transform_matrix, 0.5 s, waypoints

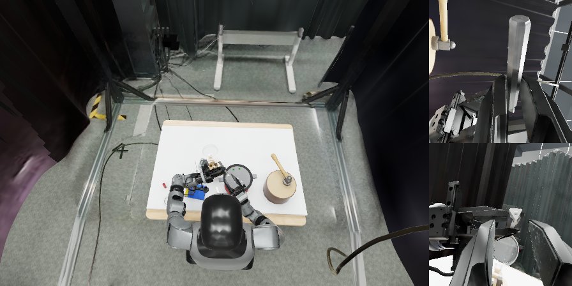R 271 -31 235, 69 52 50, 50 -84 20, 29. L 310 -8 237, 28 -93 25, 15 30 94, 11. Camera -124 22 1224, 50 1 -87, 2 -100 0
right matrix: -0.531 0.498 0.686 0.271 -0.114 -0.844 0.524 -0.031 0.840 0.200 0.505 0.235; gripper: 0.029
left matrix: 0.949 0.153 0.276 0.310 0.222 0.297 -0.929 -0.008 -0.224 0.943 0.248 0.237; gripper: 0.011

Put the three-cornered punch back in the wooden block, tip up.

right matrix: -0.544 0.507 0.669 0.277 -0.144 -0.841 0.521 -0.023 0.827 0.187 0.530 0.251; gripper: 0.000
left matrix: 0.949 0.157 0.274 0.310 0.219 0.298 -0.929 -0.009 -0.227 0.942 0.248 0.237; gripper: 0.000
